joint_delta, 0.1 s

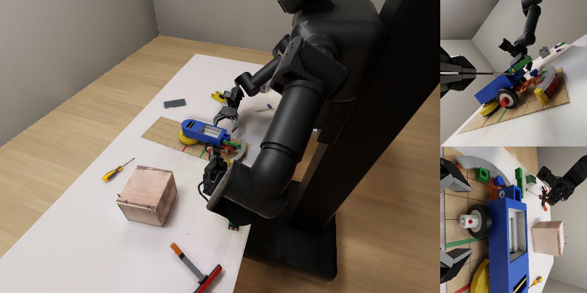R joints -14 -43 55 -79 -20 -14 41, 307 -86 57, 8 87 -49, 99 -11 -4, 91. L joints -30 68 -95 -98 -86 23 42, 273 153 147, 39 -91 -12, 52 33 -79, 3. Camera 57 743 851, 21 -65 -73, -95 -31 0

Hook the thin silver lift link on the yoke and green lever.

R500500500500500500500501 L482487499517420513496497
